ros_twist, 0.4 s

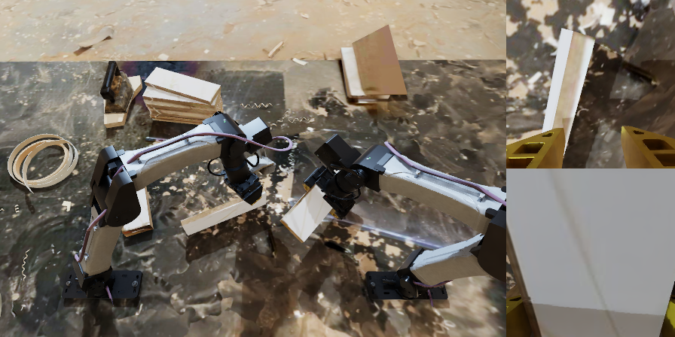R 205 -184 112, 14 25 -96, -66 -69 -28, 79. L 211 17 119, -19 -20 -96, -72 -64 27, 39. Camera -155 -11 859, 52 1 -85, 1 -100 -1

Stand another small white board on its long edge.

right_twist: {linear: {x: -0.093, y: 0.096, z: 0.052}, angular: {x: 0.26, y: -0.23, z: 0.27}}
right_gripper: {position: 0.066}
left_twist: {linear: {x: -0.025, y: -0.019, z: 0.070}, angular: {x: -0.22, y: 0.21, z: 0.32}}
left_gripper: {position: 0.040}
